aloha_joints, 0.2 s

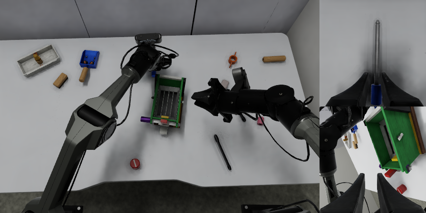R joints 8 86 -49 70 45 -5, 316 -103 201, 37 74 -56, -40 -41 -82, 17. L joints -29 152 -136 14 57 -34, 537 32 31, 43 -7 -90, 0 -100 8, 18. Camera 9 2 853, 40 0 -92, -1 -100 -1
[-0.504, 2.645, -2.376, 0.243, 1.003, -0.590, 0.18, 0.143, 1.493, -0.863, 1.216, 0.790, -0.081, 0.17]

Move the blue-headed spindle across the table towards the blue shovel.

[-0.502, 2.685, -2.423, 0.231, 0.989, -0.581, 0.17, 0.143, 1.493, -0.863, 1.216, 0.790, -0.081, 0.17]
